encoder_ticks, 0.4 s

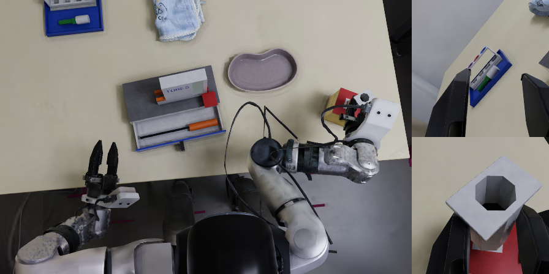R joints -76 9 -96 -35 -95 17 89, 287 -320 138, 85 -29 -44, -32 -95 -1, 26. L joints 8 102 -55 -22 -3 -24 76, 228 239 136, 98 -19 8, -4 -57 -82, 33. Camera 114 31 921, 15 -1 -99, -7 -100 0
1182,2154,954,1647,972,2242,3066,26,2143,3214,1423,1801,2019,1770,2909,33

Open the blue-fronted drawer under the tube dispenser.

1162,2149,966,1639,944,2255,3060,0,2143,3214,1423,1801,2019,1770,2909,33
